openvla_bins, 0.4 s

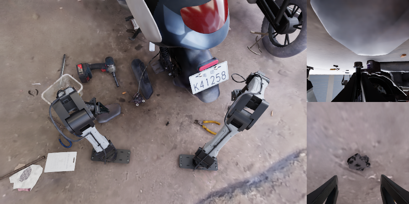R 480 14 1008, -3 47 88, 8 88 -46, 59. L -264 49 962, 68 19 71, -24 -86 45, 8. Camera 952, 2 -46 -89

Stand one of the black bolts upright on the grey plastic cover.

125 136 142 127 131 133 152 127 132 137 128 128 128 4
